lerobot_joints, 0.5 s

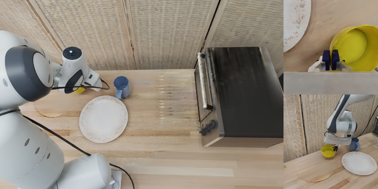R joints 23 17 -6 -142 39 162 46, 465 122 77, 6 19 -98, 35 91 20, 4. Camera -1 -250 919, 44 7 -89, 3 -100 -6
{"j1.pos": 22.6, "j2.pos": 17.4, "j3.pos": -6.5, "j4.pos": -142.4, "j5.pos": 39.1, "j6.pos": 162.1, "j7.pos": 45.7, "grip.pos": 4}

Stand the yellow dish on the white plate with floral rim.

{"j1.pos": 17.2, "j2.pos": 10.9, "j3.pos": -6.4, "j4.pos": -151.8, "j5.pos": 44.2, "j6.pos": 163.9, "j7.pos": 33.7, "grip.pos": 0}
